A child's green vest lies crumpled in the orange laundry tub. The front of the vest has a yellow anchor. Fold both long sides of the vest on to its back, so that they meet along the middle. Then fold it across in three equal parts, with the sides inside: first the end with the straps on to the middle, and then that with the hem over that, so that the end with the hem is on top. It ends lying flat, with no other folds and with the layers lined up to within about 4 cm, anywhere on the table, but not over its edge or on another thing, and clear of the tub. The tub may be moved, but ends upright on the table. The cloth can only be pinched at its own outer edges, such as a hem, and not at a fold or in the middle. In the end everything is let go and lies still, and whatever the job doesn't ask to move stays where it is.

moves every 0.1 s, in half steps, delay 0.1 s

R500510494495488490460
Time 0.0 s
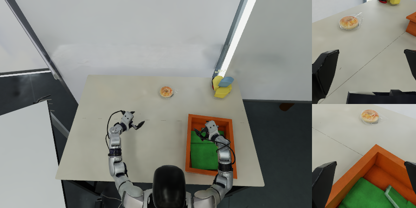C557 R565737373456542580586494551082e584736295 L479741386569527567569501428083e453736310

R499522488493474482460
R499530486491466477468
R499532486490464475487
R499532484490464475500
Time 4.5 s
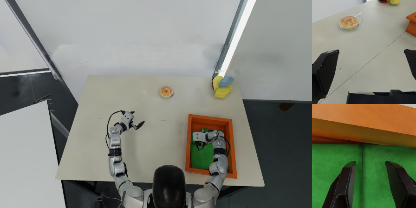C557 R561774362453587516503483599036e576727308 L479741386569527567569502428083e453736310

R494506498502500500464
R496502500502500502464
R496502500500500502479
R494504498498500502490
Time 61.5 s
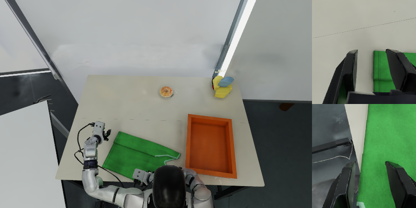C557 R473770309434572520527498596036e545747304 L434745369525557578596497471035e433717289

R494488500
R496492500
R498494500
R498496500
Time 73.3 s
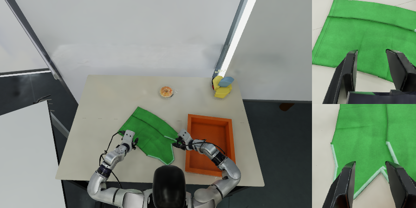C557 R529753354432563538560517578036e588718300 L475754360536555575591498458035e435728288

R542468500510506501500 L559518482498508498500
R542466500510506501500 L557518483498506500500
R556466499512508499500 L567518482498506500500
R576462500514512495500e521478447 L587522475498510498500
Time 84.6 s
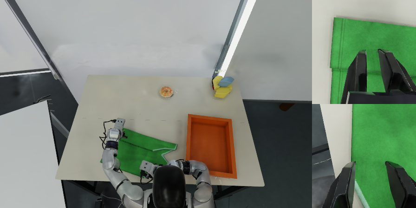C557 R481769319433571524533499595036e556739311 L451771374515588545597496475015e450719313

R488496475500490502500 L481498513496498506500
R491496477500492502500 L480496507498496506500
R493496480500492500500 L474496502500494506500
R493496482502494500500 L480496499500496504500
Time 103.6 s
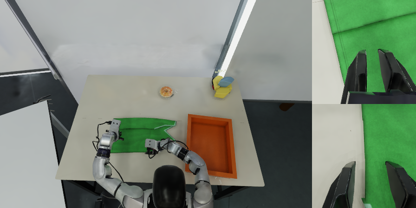C557 R485775349428569504505500600036e552732315 L448761369515581556597498477015e440719303

R500522496
R500520496
R500522496
R502520498
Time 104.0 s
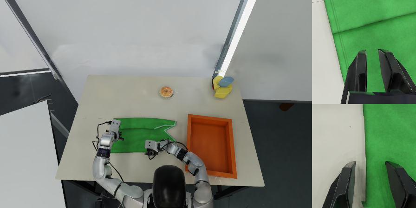C557 R484778349428569504504499600036e551734314 L448761369515581556597498477015e440719303

R502514498498500500464
R502508498498500500464
R502508494496500498479
R504508496498500498490
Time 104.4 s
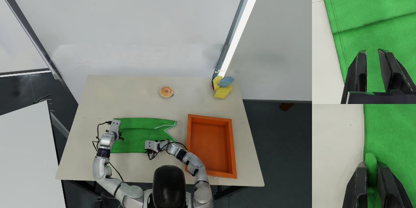C557 R484779349428569503504499600012e551734314 L448761369515581556597498477015e440719303

R502508496498500498490
R502508496498500498490
R504508498
R504506498
R504506498
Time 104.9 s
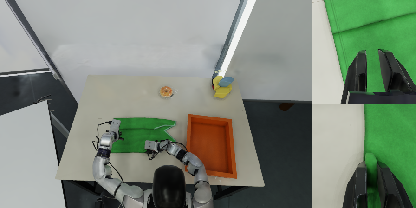C557 R484780348428569503503499600012e550734314 L448761369515581556597498477015e440719303

R504506498
R504506498
R502504500
R502504500
R502504500
hold
R492484474500506500490
R483466451498510500490
R471466424498512500490
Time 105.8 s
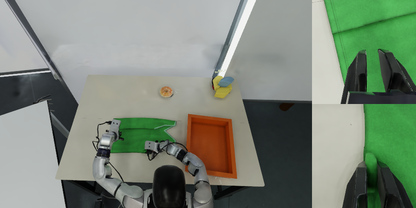C557 R485780347429570505506499600012e552735314 L448761369515581556597498477015e440719303

R461468420500512504490
R460468428502512508490
R460468432504512508490
R460470428504512508490
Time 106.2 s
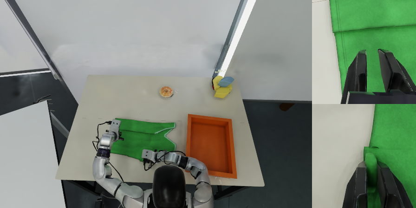C557 R482779334432573510516501599012e554739311 L448761369515581556597498477015e440719303

R462472434504512508490
R464472436504514508490
R464472434504514508490
R469472442504512508490
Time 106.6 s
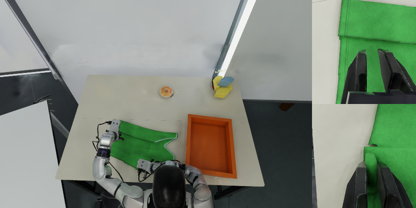C557 R477778321433573517524500597012e550746305 L448761369515581556597498477015e440719303

R483450479504506506490
R493430510504504506490
R500424532502502506490
R502428540500500508490
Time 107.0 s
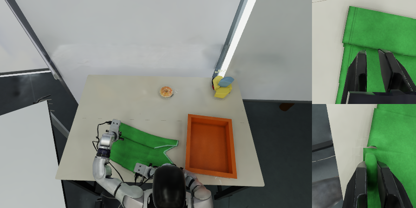C557 R475772317434573521528498596012e544749302 L448761369515581556597498477015e440719303

R502450530500500508490
R497470510498500508490
R492484500498500506490e504492508
R490484501500500506490e504492508
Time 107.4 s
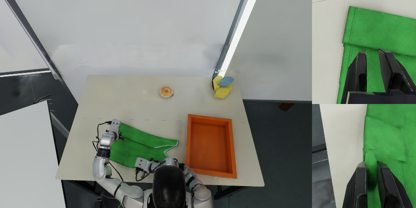C557 R476766322434572521528498596012e544746305 L448761369515581556597498477015e440719303

R488484499500500508490
R488484497500500508490
R492486498500500506490
R496492500
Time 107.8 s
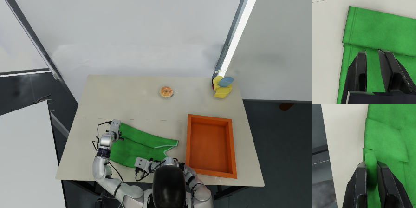C557 R475765322433571521528499596012e544745306 L448761369515581556597498477015e440719303

R496494500
R498496500
hold
hold
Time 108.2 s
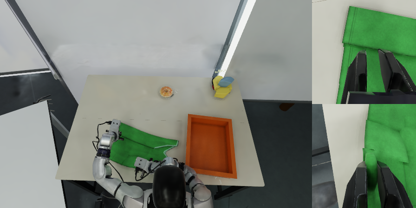C557 R475764321432571521529499596012e544745306 L448761369515581556597498477015e440719303

hold
hold
L525514511496502502500
L549528523492504502500
L537524518492502504500
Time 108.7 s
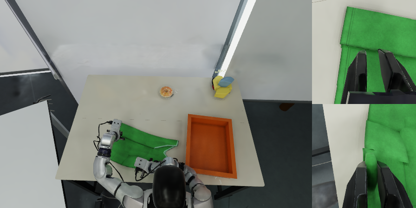C557 R475764321432571521528499596012e544745306 L451762370517582555597497475015e441719304

Re515486515 L531530516492502506500
Re517482519 L541538522490502507500
R498502496 L552538525490504505500
R498502494 L525552517494500506500
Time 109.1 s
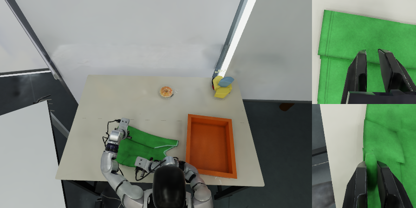C557 R475764322432570522529498596012e546743308 L460768374517585550596496473015e447722311

L511568511
R502502504 L507548510
L502532508
Re511486513 L500526504
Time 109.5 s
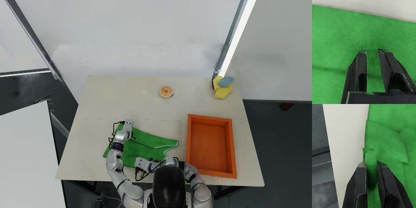C557 R475764321432570521529499596012e546743308 L463778375515586548597497474015e452726313

Re513486513 L502522502
L504514502
R505490520486500505490 L506512500
R513478543474500508490 L506510500
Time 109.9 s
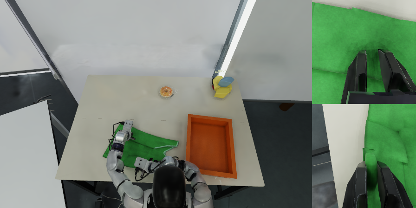C557 R475764321432570520528500596012e547740310 L462780376515586549597497474015e452727313

R516470561467500512490 L506510498
R518472567465504512490 L506512498
R514476565465504514490 L506510498
R516480567467504512490 L506510496
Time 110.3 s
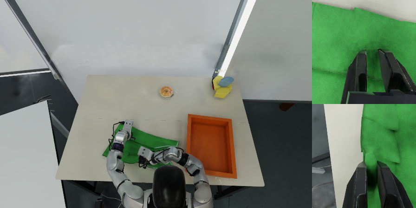C557 R477761329428569504526522594012e551735314 L462780376515585550597498474015e452727313

R511486549479504509490 L506510496
R513492545482504507490 L508510496
R510496541482502507490 L506510496
R513494547482504507490 L506510496
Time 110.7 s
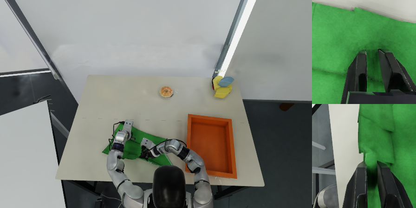C557 R479760336424565492525540588012e551730316 L462780376515585550597498474015e452727313

R510496537490504505490 L506510496
R510496531492502502490 L506510494
R508494528494502502490 L506510494
R508496532494504502490 L506510494
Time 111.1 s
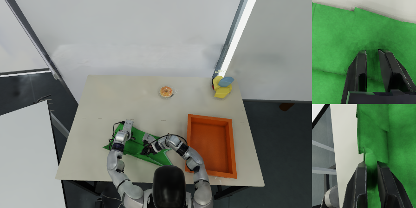C557 R480761340422562487524549584012e549727317 L462780376515585550597498474015e452727313

R508496530492502504490 L506510494
R508496532494502504490 L506510494
R512496533494504502490 L506510494
R510496527 L506510494
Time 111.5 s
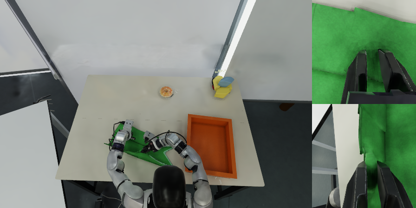C557 R480761343421558482523556580012e546725318 L462780376515585550597499474015e452727313

R509494521 L506510494
R507492518 L506510494
R505490516506500500490 L506510494
R505492516506502500490 L506510494
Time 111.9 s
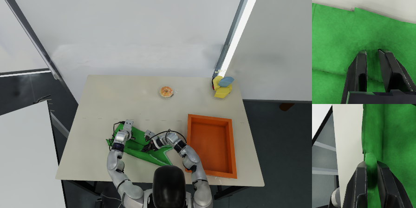C557 R481762344421558481524558578012e545724318 L462780377515585550597499474015e452727313

R505492514506502500490 L506510494
R503492510 L506510494
R500492506 L506510494
R500496504 L506510494
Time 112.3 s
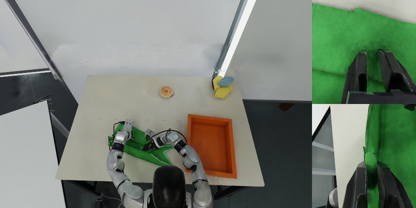C557 R481761346421558483524556579012e545723318 L462780377515585551597499474015e452727313

L506510494
L504510494
L504510494
L504510494
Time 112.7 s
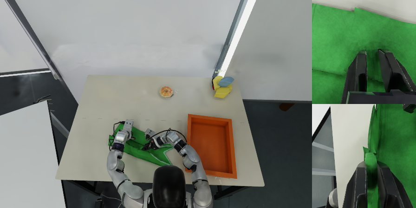C557 R481761346421558483524556579012e545723318 L462780377515585551597499474015e452727313

L504510494
L504510494
L504510494
L504510494
L504510492
R505514516516500495490 L504510492
R508528534531500490490 L506510492
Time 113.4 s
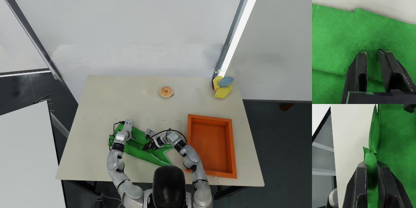C557 R482761346420558483524556579012e545723318 L462780377515585551597499474015e452727313

R513546545543500487490 L501488490500502498500
R515556547545500485490 L497464486504502496500
R513558543543498487490 L497440480512506493522
R515562543543500483490 L501414486523508491522
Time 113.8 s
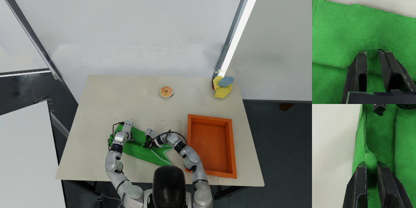C557 R482765353422563496525536590011e545725318 L461778374515585550596499473020e450727311

R522562533529504482490 L510432493519508491511
R527560522519506481490 L518434493521512489500
R527556514513506481490 L513434487525516488500
R527552510511506481526 L509440487525514490500
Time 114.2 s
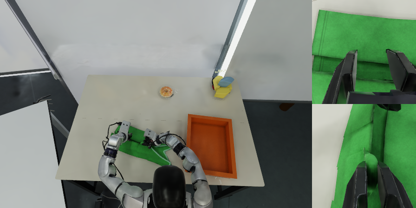C557 R481767357422562506522519596012e544727317 L460768371520579558595498469036e443725305

R528550506507508482526 L518448497521514491500
R516530497502504492518 L516464503514508493500
R496498496 L506474506510504495500
R508484496498500502500 L502482506506500498500
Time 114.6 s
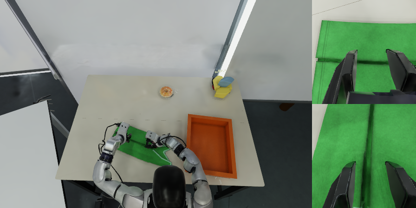C557 R485774359428569512528513595036e546729316 L461763369526573563593498463036e439724300

R522470495492502506500 L498484506
R533450488487504513500 L498486504
R537442484483502517500 L500486504
R531448482483500517500 L500488504
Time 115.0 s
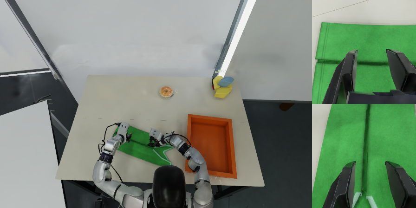C557 R491769360426567512530517594036e553727317 L462762369527572564593498463036e439724300

R535452482485502515500 L498494502
R549452483489504513500 L498496502
R551454485491504511500
R551460483494506506500 L508498500
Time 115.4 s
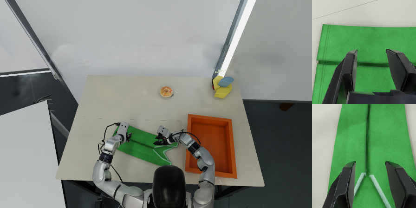C557 R501760358422562509532526591036e563725316 L461761370527572564593498463036e439724300

R559464486498508504500 L516500499502502498500
R563468488500510502500 L522502497
R563470488502512502500 L544508493502504498500
R566472490506514500500 L560510490504504498500
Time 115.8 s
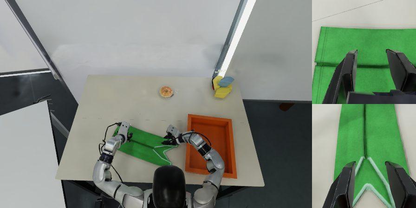C557 R513755357422562513537527589036e574722312 L464761370527571565593499463036e439725300

R566472492508514498500 L565510486504504496500
R566472494510516497500e544498461 L571510486504504496500
R568472494510518497500e542500457 L579508485506504496500
R570470496514518495500 L581510485506506498500
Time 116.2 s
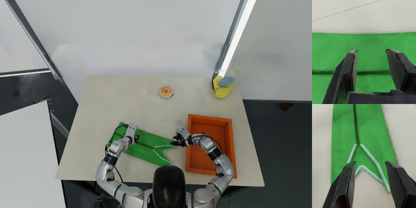C557 R526751355425563522546523586036e583720305 L475762368530568567592498461036e441730301

R574468500516520493500 L579510483506506498500
R572470498516520493500 L581512485506506498500
R572470498516522495500 L583512483506506496500
R570468498516522495500 L583514483504504498500
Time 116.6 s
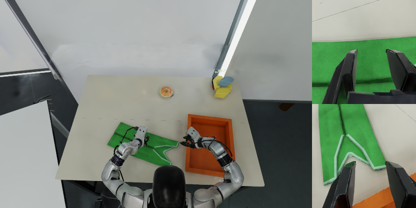C557 R540747354433565536557515581036e590718296 L490763366534564569591498458036e447736303

R570468500516522495500 L583512483506506498500e547540513
R568470500516522495500 L583512483506506498500
R560472502516518497500 L579510485508506500500
R554472503516516497500 L579514485506504502500
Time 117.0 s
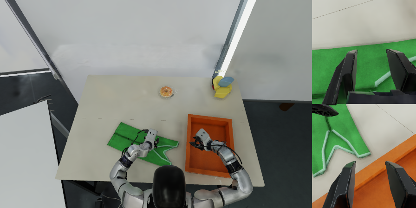C557 R553743353441564549567507574036e595713286 L504765364538561570589496455036e455742306

R550474503516516497500 L583510485508506500500
R532480504512512499500 L581510485508506500500
R512484505508506500500 L573512488508506500500
R504490506 L569510488506506500500
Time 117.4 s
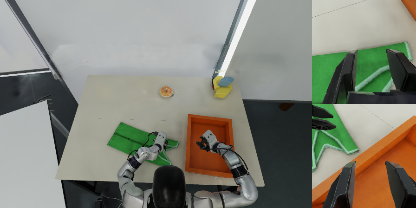C557 R560740353445561557573502569036e596710280 L518766362540558571588497453036e463746307

R506496504 L555508489506504500500
R508498504 L547506489
R508498504 L541504490
R508500502 L537504490504504500500
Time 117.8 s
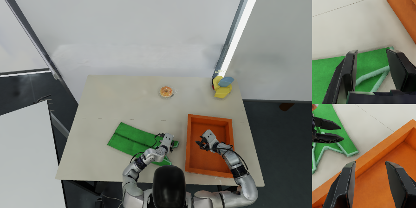C557 R559739353445561558573501569036e596710281 L526767361541556572588498452036e469748308

R506502500 L533504490504506500500
L531502490504506500500
L529502490
L531500490
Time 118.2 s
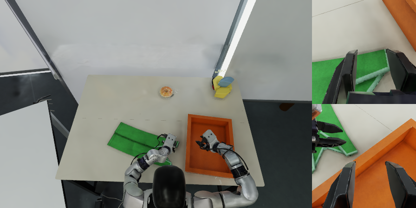C557 R560740353446561558573501568036e596710280 L529768360541555573588499452036e471748308

L529500490
L525500490
L517500491
L516498491
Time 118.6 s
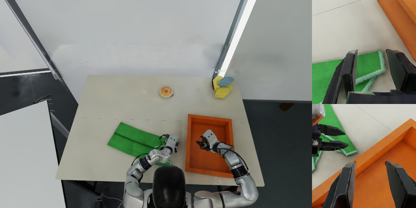C557 R560739353446561558573500568036e596710280 L532768360541555572587498451036e473749308

L516498491504504500500
L516498491504504498500
L516498491502506498500
L512500491
